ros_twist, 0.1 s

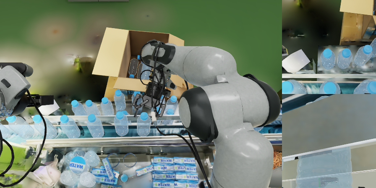R 389 -44 223, -79 36 -50, -44 -90 3, 80. L 349 296 507, 50 0 -87, -1 -100 0, 89. Camera 49 -30 1068, 49 -1 -87, -1 -100 0

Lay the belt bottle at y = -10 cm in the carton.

right_twist: {linear: {x: 0.004, y: -0.003, z: 0.003}, angular: {x: 0.00, y: 0.00, z: 0.00}}
right_gripper: {position: 0.080}
left_twist: {linear: {x: 0.000, y: 0.000, z: 0.000}, angular: {x: 0.00, y: 0.00, z: 0.00}}
left_gripper: {position: 0.089}
